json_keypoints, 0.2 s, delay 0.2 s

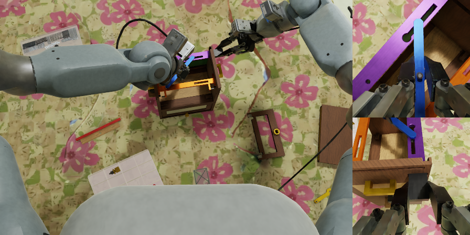R 561 -138 243, -11 70 -71, 99 15 0, 24. L 507 -24 252, 34 -28 -90, -64 -77 -1, 11. Camera 97 6 1200, 26 0 -97, -2 -100 0
{"right": {"points": [573.5, -221.4, 328.2, 539.0, -141.0, 243.2, 582.4, -134.3, 243.3]}, "left": {"points": [465.7, 9.5, 359.2, 497.0, -35.9, 251.5, 517.0, -11.6, 251.6]}}

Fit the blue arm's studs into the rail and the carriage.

{"right": {"points": [573.6, -221.4, 328.1, 542.5, -140.4, 243.1, 579.3, -134.7, 243.2]}, "left": {"points": [462.7, 13.9, 357.3, 499.3, -27.9, 250.5, 512.0, -12.5, 250.7]}}
